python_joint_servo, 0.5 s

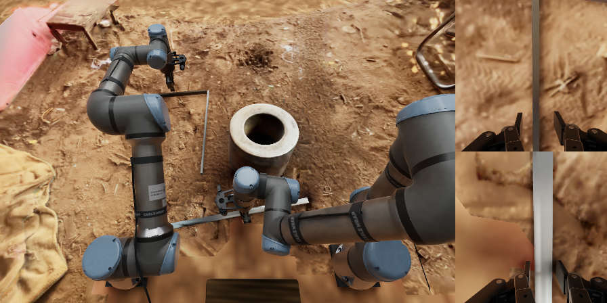R joints -9 -101 -132 -37 91 -20, 193 -11 14, -1 -1 -100, 98 18 -1, 37. L joints -85 -147 -43 -79 90 88, 853 343 68, 0 0 -100, -99 -12 0, 44. Camera -91 35 941, 52 1 -85, 0 -100 -1
right.servo_j([-0.156, -1.768, -2.309, -0.645, 1.582, -0.346])
right.gripper.move(0.037)
left.servo_j([-1.483, -2.572, -0.753, -1.384, 1.573, 1.535])
left.gripper.move(0.044)

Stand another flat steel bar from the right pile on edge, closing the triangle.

right.servo_j([-0.156, -1.777, -2.312, -0.634, 1.580, -0.345])
